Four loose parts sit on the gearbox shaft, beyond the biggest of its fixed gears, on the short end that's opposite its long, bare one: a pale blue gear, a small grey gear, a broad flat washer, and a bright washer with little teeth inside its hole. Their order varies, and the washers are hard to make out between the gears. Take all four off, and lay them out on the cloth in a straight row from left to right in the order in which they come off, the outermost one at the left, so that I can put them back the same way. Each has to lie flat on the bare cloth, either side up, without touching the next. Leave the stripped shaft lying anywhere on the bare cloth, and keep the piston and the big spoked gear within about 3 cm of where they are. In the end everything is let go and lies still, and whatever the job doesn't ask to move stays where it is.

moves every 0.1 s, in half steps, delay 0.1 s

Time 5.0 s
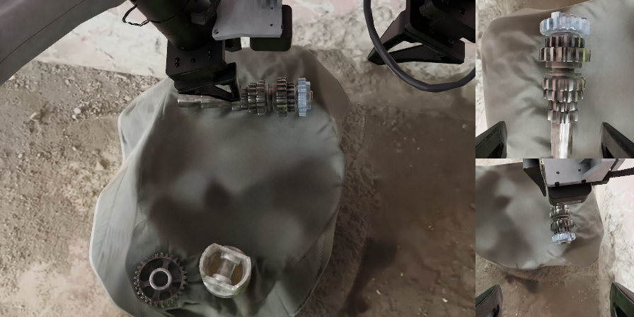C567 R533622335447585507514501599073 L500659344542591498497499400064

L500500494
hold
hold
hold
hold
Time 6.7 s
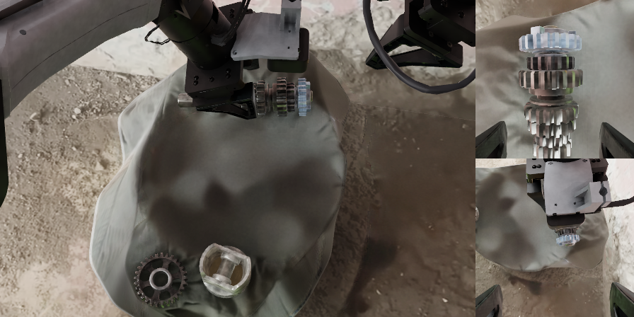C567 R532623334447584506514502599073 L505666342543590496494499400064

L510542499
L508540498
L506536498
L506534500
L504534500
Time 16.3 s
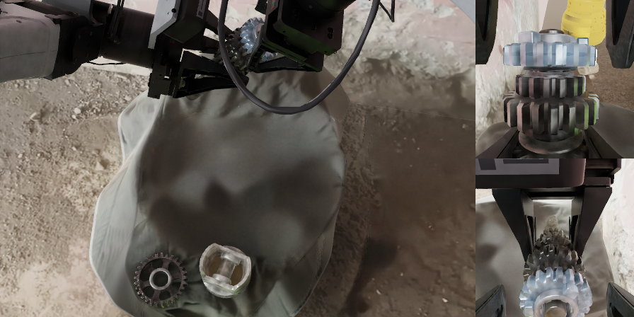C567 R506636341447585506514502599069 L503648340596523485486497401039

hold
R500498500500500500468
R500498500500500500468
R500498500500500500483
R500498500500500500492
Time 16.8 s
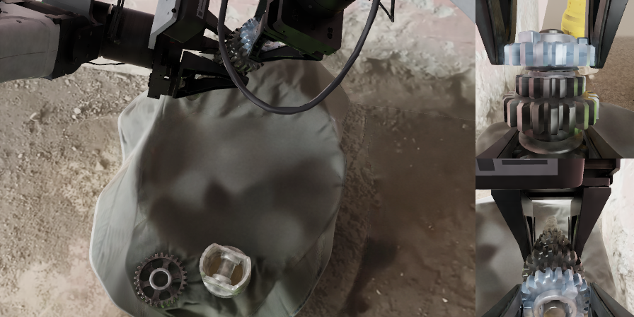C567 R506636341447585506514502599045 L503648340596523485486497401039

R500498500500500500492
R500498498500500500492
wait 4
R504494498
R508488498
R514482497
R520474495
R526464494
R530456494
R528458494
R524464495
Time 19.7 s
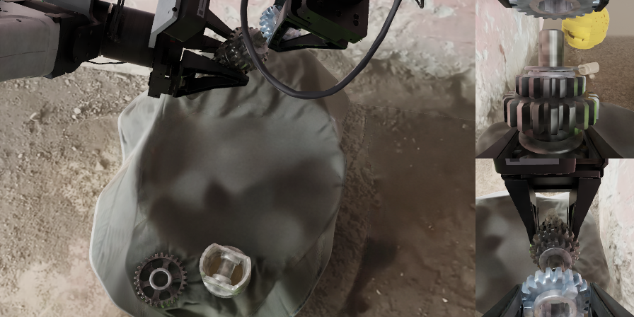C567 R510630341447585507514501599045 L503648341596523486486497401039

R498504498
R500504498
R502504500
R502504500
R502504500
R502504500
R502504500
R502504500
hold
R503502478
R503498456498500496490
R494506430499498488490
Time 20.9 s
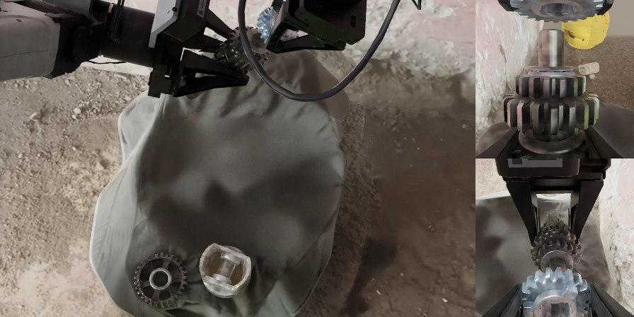C567 R510632338448586505514503599045 L503648341596523486486497401039

R479500419503498482490
R474498431507500484490
R469516444507502482490
R471536456505506478490
R470546462505506476490
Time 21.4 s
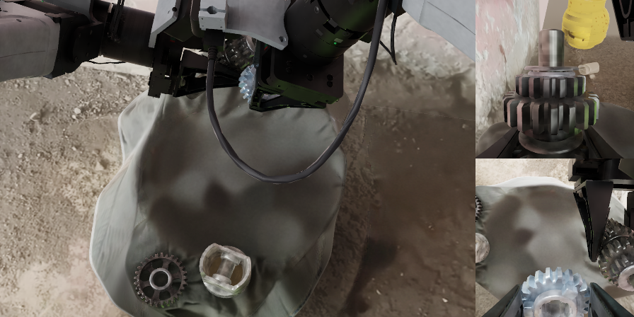C567 R504635324459591503508500600045 L503648341596523486486497401039

R464552464505506476490
R460558468505506476490
R465566476505506476490
R465582480502506472490
R467596482500508470490
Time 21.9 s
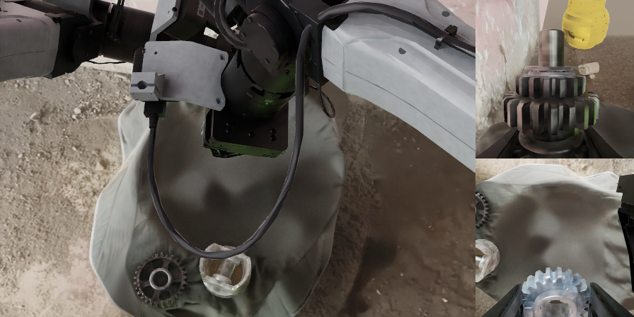C567 R494643316471596506505495600045 L503648341596523486486497401039

R471594486500508470490
R471592490502506474490
R472584496505506478490
R472574500507506482490
R480552503505506488490
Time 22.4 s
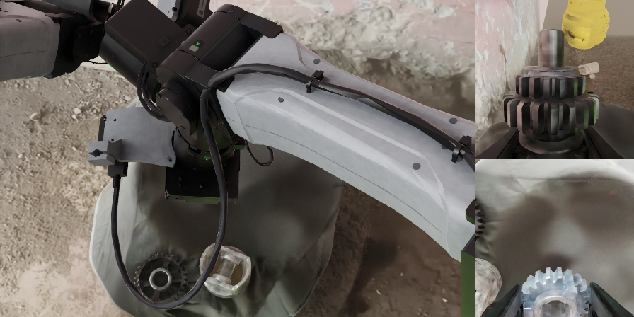C567 R488660311487599505503496600045 L503648341596523486486497401039

R488546505506506492490
R494542508504508496490
R496544506504506498490
R498552500502506496490
R504554496500504494490
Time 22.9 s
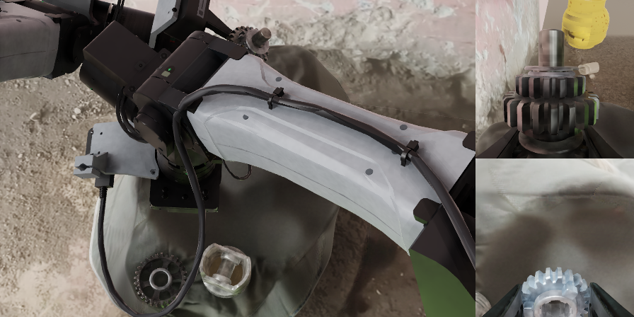C567 R485665312488599508504492600045 L503648341596523486486497401039

R504550494498504492490
R504546494498504494490
R506544494498504494490
R506542494498504494490
R506542492498504492490
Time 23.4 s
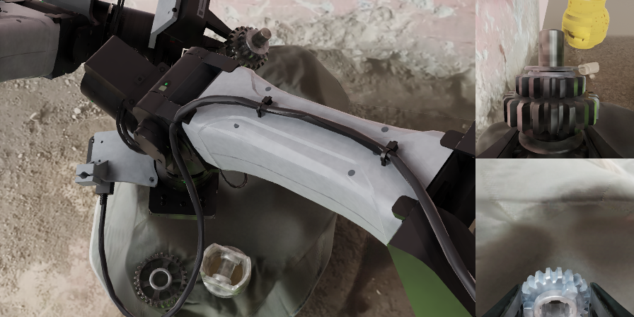C567 R484670312488599508504492600045 L503648341596523486486497401039

R508536492498504492490
R510532491498504492490
R512528493498504494490
R512526493498504494490
R514526493498504492490
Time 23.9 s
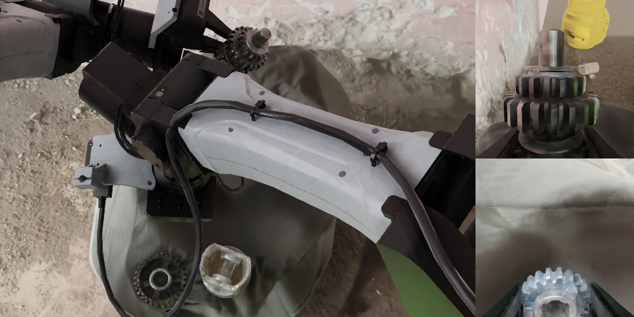C567 R484671312488599508504492600045 L503648341596523486486497401039

R514524493498504492490
R512522493498504494490
R510518493498502494490
R504508496
R502506498
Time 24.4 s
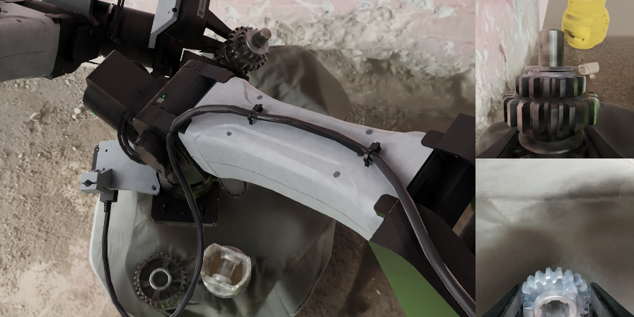C567 R485674312491599508505492600045 L503648341596523486486497401039

R502504498
R502504498
R502504498
R500504498
R500504500
R500504500
R500504500
R500504500
R500504500
hold
R500506500500500500514
R500508498500500500512
R500504498500500500508
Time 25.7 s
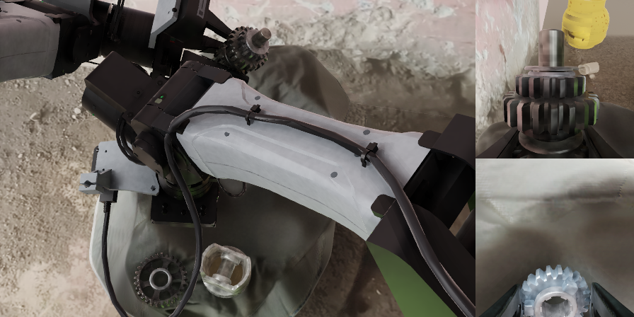C567 R485674312491599508506492600051 L503648341596523486486497401039

R502502494
R504484494
R506466494
R512436495
R518406499
R531372508501502516500
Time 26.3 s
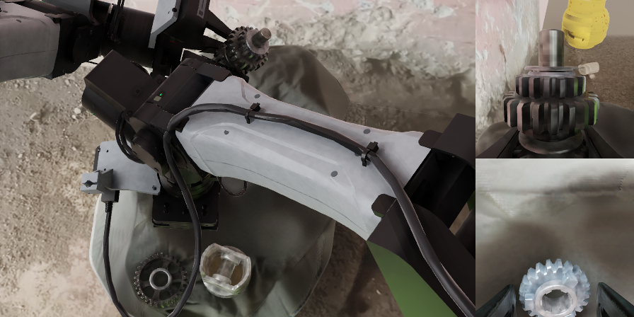C567 R486672311494600507505494600056 L503648341596523486486497401039

R541346514502502528500
R537362512504502528491
R545362517504502534491
R551372513500500536495
R563372516498498538491
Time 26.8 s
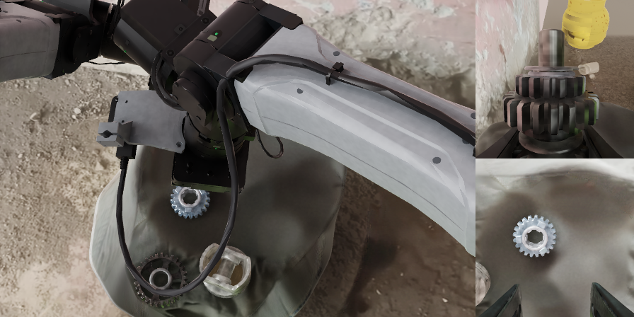C567 R493654315481598507510495599047 L503648341596523486486497401039

R570358530501500544491
R570356538503500546489
R566362538503498548493
R555378541504494542500
R543386546506492538500
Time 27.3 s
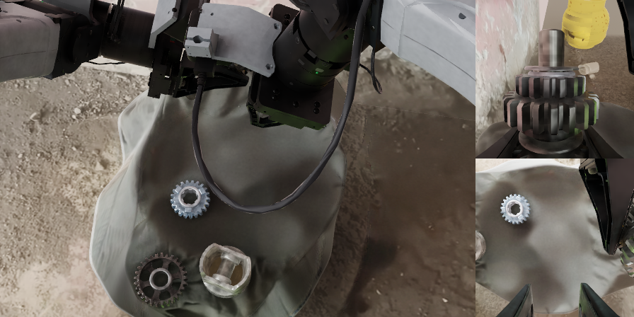C567 R507638324463593506517501598033 L503648341596523486486497401039

R532398540508490534500
R513438545505490524500
R501482548501490516500
R493502545499492510500
R486506527500494508500
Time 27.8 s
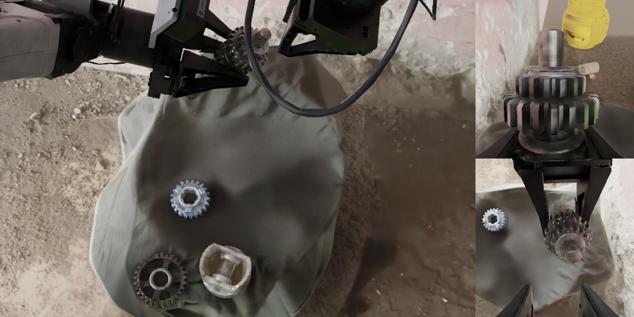C567 R512631338451587506516502599032 L503648341596523486486497401039

R483494511504496508500
R482486505509496510500
R482486507511498509500
R480492503509498510500
R480490501506496508500
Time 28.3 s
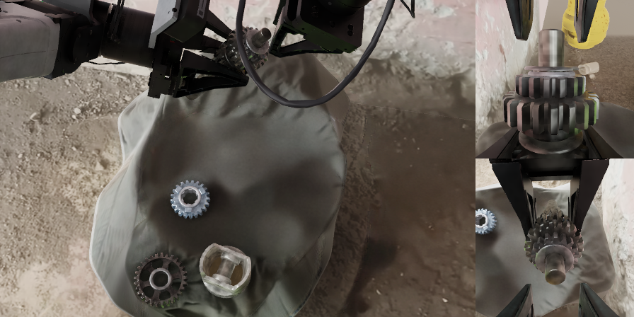C567 R510636340451587505515503599032 L503648341596523486486497401039

R480488503506498508500
R482488505506498508500
R482488505506500508500
R486488503504500508500
R490484501504500508500
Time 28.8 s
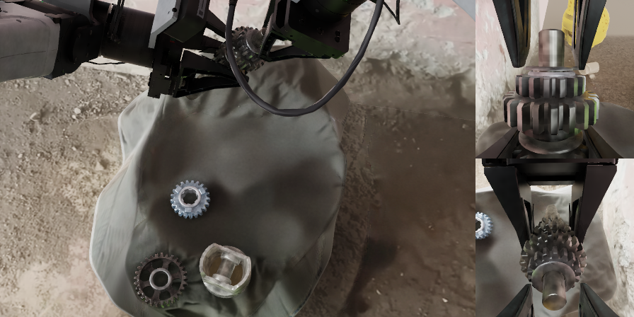C567 R508639341450587506514502599032 L503648341596523486486497401039

R492480498504500506500
R494478498504500506500
R494478498504500506500
R494476498504500506500
R494478498504500506500
R494478496504500506500
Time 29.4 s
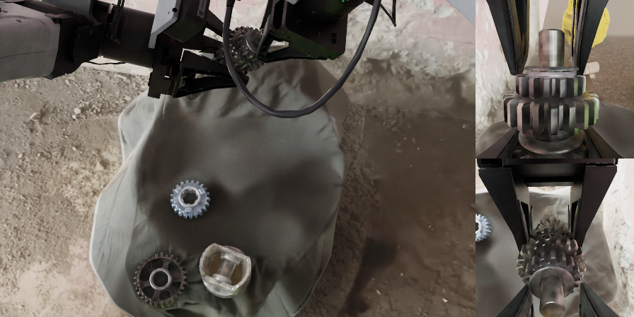C567 R507639342450586506515502599032 L503648341596524486486497401039

R496478496504498506500
R496478496504498506500
R498478496
R502482498
R504488500
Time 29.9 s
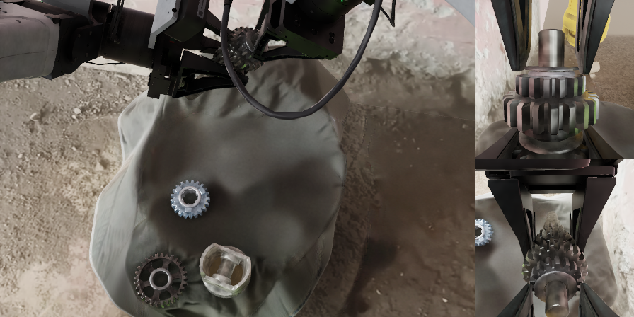C567 R506637341447585507514501599032 L503648341596524486486497401039

R504498502
R504504502
R504506502
R504506502
R504506502
R502504502
R502504500
R502504500
R502504502
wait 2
R496508502
R494512502
R492518504
R492522506
R490522507
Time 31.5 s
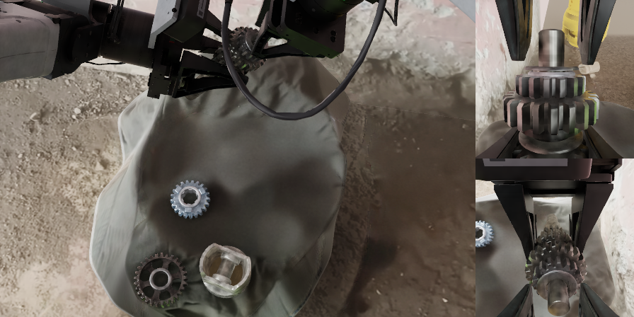C567 R506637341447584507514500599032 L503648341596524486486497401039

R492520506
R492520504
R494520502
R494520500
R494520500
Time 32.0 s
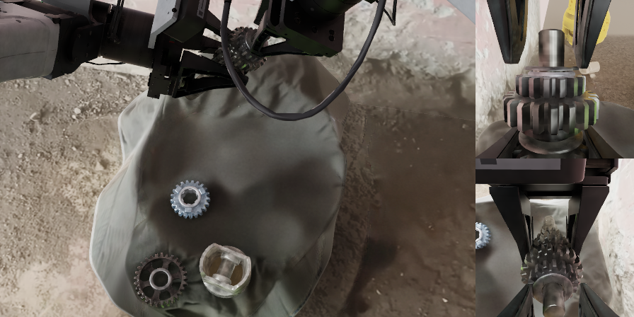C567 R506637342447584508514499599032 L503648341596524486486497401039

R494520500
R496518500
R498516500
R500510502
R500510502
R500508502
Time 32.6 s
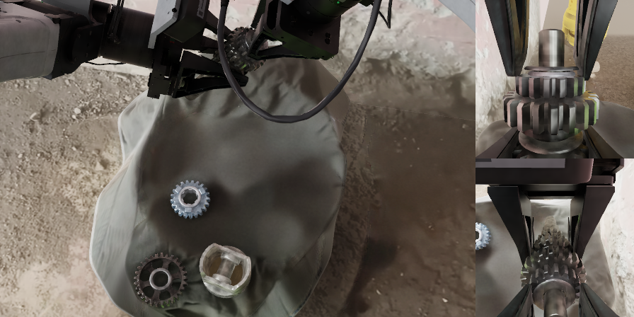C567 R505638342447584508514500599032 L503649341596524486487497401039

R500508502
R500508502
R500508502
R500506500
R502506500
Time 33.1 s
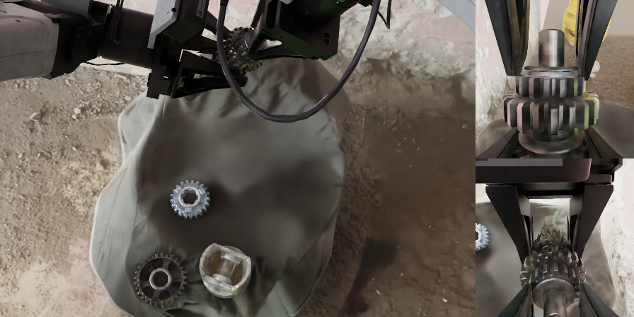C567 R505638342447584508514500599032 L503649341596524486487496401039

R502506498
R502506498
R502506498
R502506498
R502504498
R502504498
R502504498
R502504498
R502504498
R502504498498500498489
R502504498498500498489
R500502500498500500494 L502496498
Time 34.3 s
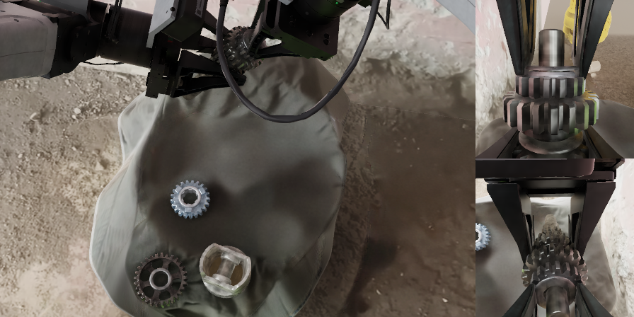C567 R505639342447584507514500599026 L502649341596524487487496401039

L502494498
L502494498
L502494498
R500500500500500500506 L502494498
L502494498
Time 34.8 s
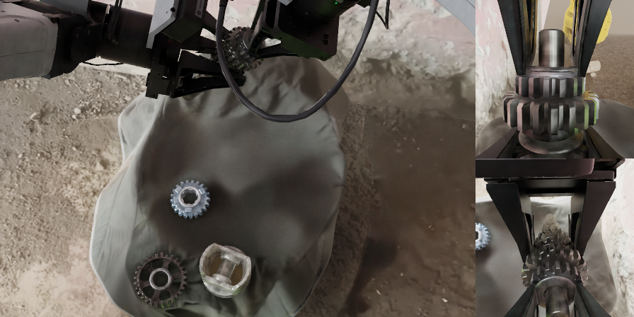C567 R505639342447585507514501599026 L502649341596524487487496401039

R506492500 L502494498
R510484499 L500494498
R516472497 L502494498
R524462497 L500496498
R530450494 L500498496
R534440494
R532444498 L494504502
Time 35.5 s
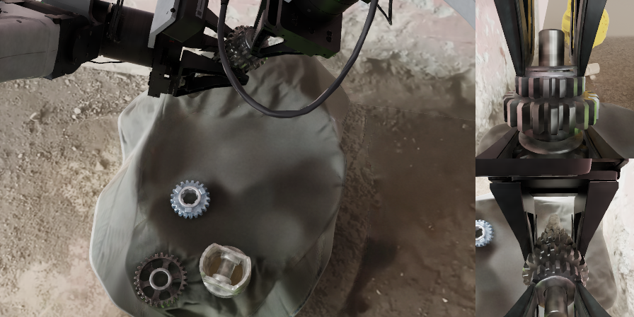C567 R506637341449586505513502599026 L504647340596522484484499401039

R526450500504502504500 L492508504496494506490
R520458505506502506500 L492510506496494506490
R518460505506502506500 L492510506496494506490
R518460505506502506500 L492510506496494506490
R518460507506502506500 L492508506498494506490
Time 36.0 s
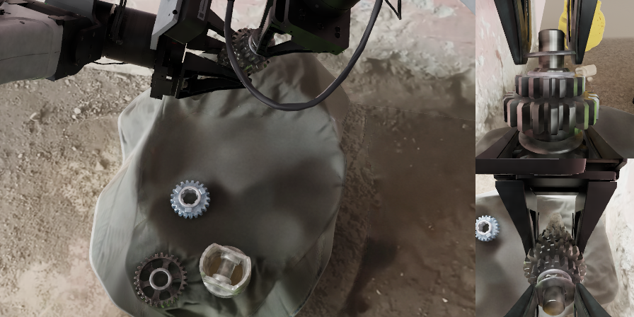C567 R507636340449586504513503599026 L504647339596522484484498401039

R516462507508504506500 L494506508498494506490
R512466505508502504500 L494504508500494504490
R506470504508502502500 L496502506
R504474502508502502500 L496502504
R494478500506500504500
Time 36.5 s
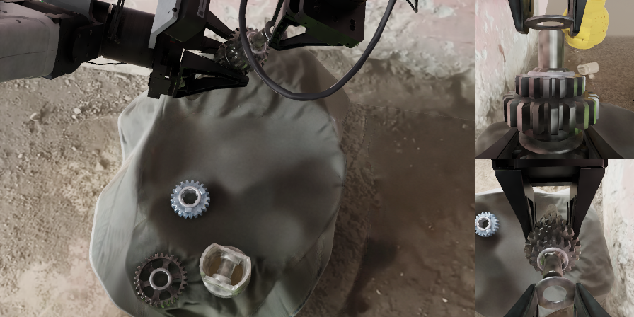C567 R512633341449586505516503599026 L502648341596524486487497401039

R484482497506496506500 L506506496
R484492499502496504500 L508508494
R486498501 L506508494
R486500499 L504508496
R488504499 L504508496
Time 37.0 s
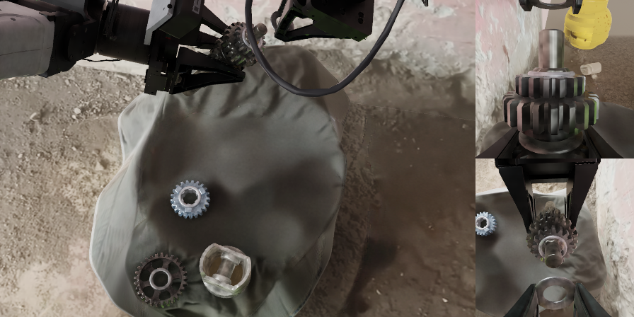C567 R512630341448585508515500599026 L502647341596523487487498401039

R490506499 L504506496
R494506500 L504504496
R496506500 L502504498
R496508500
R498508502
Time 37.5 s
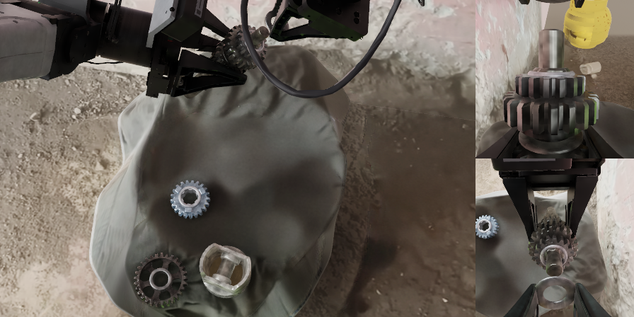C567 R510630341448585507514500599026 L503648341596524487487498401039

R498508502
R500510502
R500510500
R500506500
R500504500
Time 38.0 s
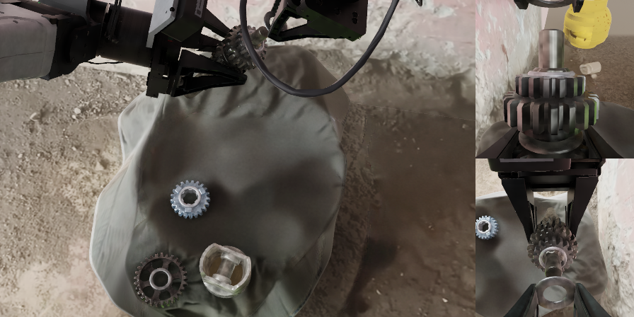C567 R510631341447585507514501599026 L503648341596524487487498401039

hold
hold
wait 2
R509502475502500496500
R515502451502500494500
R514512427501498484500
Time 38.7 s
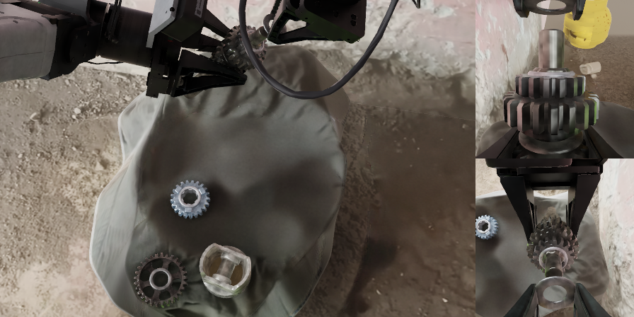C567 R510633340448585505514503599026 L503648341596524487487498401039

R507500421509498479500
R502498430515500477500
R494518438513502475500
R491536450512504471500
R488548459512506469500
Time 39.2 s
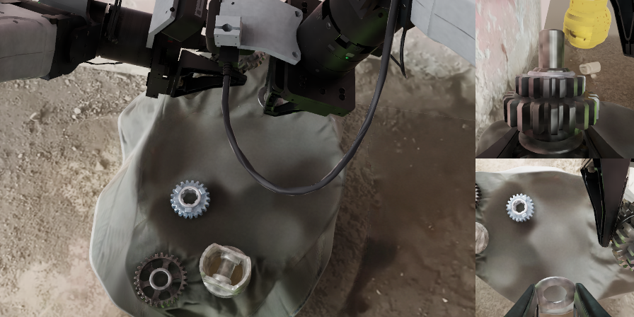C567 R507640322461592501507502600026 L503648341596524487487497401039

R497532476511508477500
R497532484513510477500
R493538488513510477500
R489556483510508471500
R491546485507506478500
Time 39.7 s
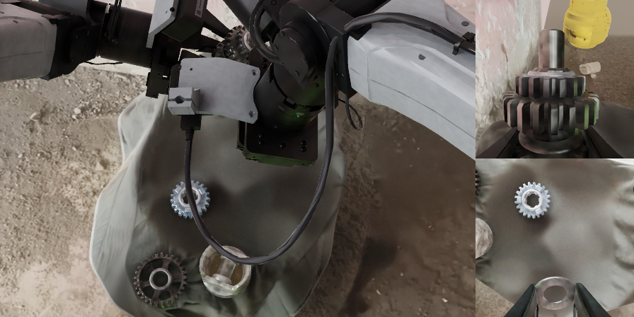C567 R502649315474596505505497600026 L503648341596524487487497401039

R495562490507506476500
R500574494506508474500
R498580492506508472500
R498568492505506476500
R504556496505506484500
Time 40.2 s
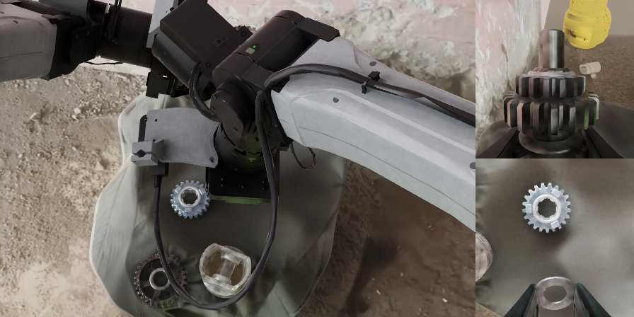C567 R497662311487599505502495600026 L503648341596524487487497401039

R512546505505508490500
R512544505506508492500
R510544505506508494500
R510538503504506494500
R510530501504506494500
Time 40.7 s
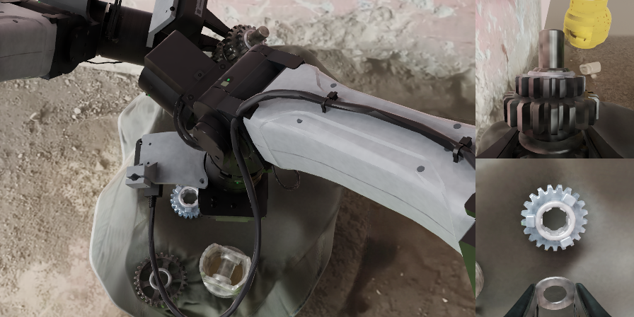C567 R497669310489599506503494600026 L503648341596524487487497401039

R508526504504506496500
R510526501504506494500
R512528499504506494500
R512528499502504494500
R514522499502504494500
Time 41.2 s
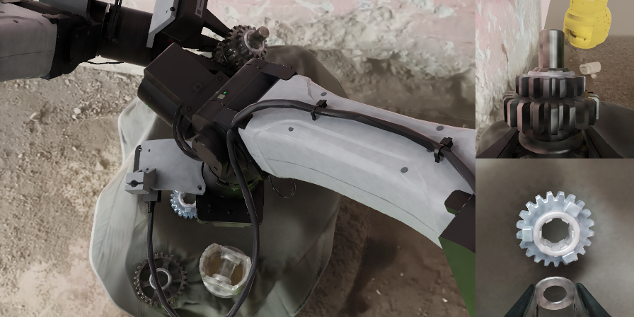C567 R496672311489599507504493600026 L503648341596524487487497401039

R514516501502504494500
R514510499502504494500
R516510499502504494500
R516510499502504492500
R518510497502504492500
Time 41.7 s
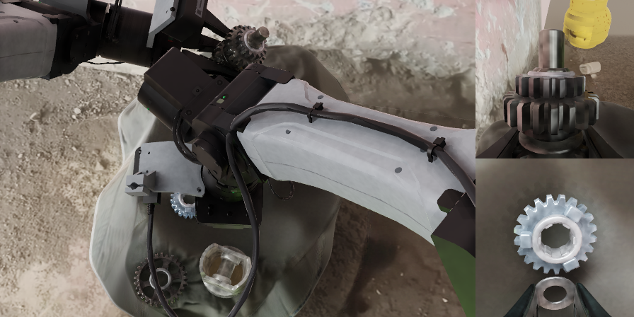C567 R496674311488599507504493600026 L503648341596524487487497401039

R516508499502504494500
R512506497500504496500
R510504497
R510504497
R508504498
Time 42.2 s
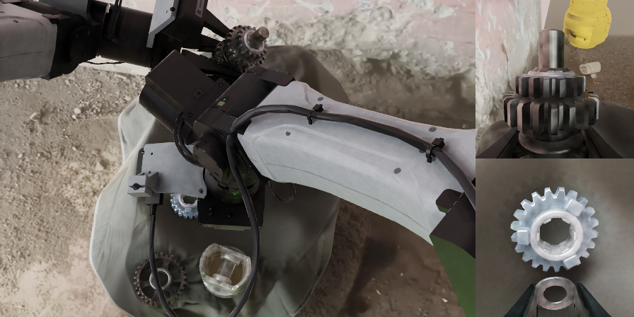C567 R496674311489599508505493600026 L503648341596524487487497401039

R506504498
R506504500
R506504498
R506504498
R506504500
R506504500
R506504498
R506504498
R506504498
R506504498
R506506498500500496514
R506508500500500496512
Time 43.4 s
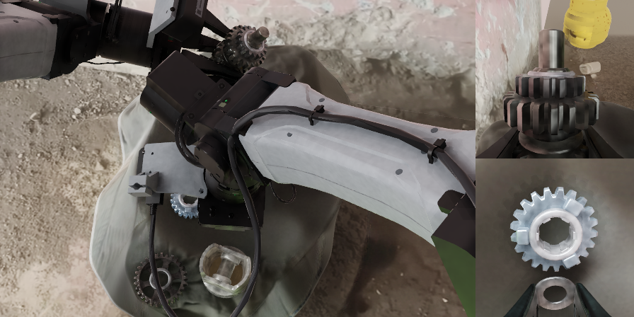C567 R496674311489599509506491599030 L503648341596524487487497401039

R506506496498500496508
R505506490494498496500
R507486488494498498500
R507466488494498498500
R515432491494498500500
R522396495494500502500
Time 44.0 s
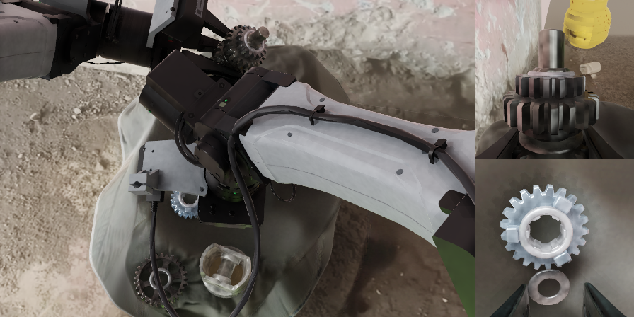C567 R498674311493599509506492599038 L503648341596524487487497401039

R523354511497500520500
R524324527502502538500
R513356523502500538500
R516362527502498542500
R516368527499496544500
